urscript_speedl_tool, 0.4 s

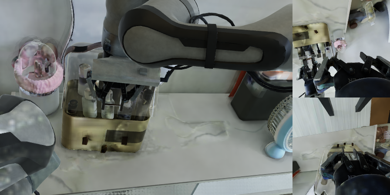R 13 514 529, 0 100 -3, -100 0 -9, 41. L -187 506 416, -24 38 90, -97 -19 -17, 87. Camera 751, 13 66 74, 98 -19 0

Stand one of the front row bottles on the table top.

speedl(in_tool([-0.003, 0.001, -0.051, -0.01, 0.50, 0.01]), a=5) # right
rq_move(254) # right
speedl(in_tool([0.000, -0.120, 0.027, 0.05, -0.45, -0.18]), a=5) # left
rq_move(141) # left
